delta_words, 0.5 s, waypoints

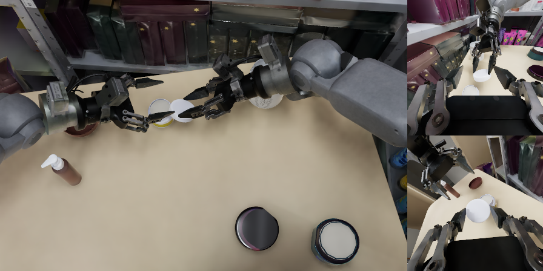R -41 831 396, -87 48 -7, 15 41 90, 58. L -80 778 392, 86 36 35, 36 5 -93, 72. Camera 928, 0 93 37, 100 0 0

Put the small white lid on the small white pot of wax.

R left 18 down 20 near 12 tipaway 24 ccw 18 tipright 15 close 13 L left 56 down 75 away 22 tipnear 4 cw 19 tipleft 3 open 16
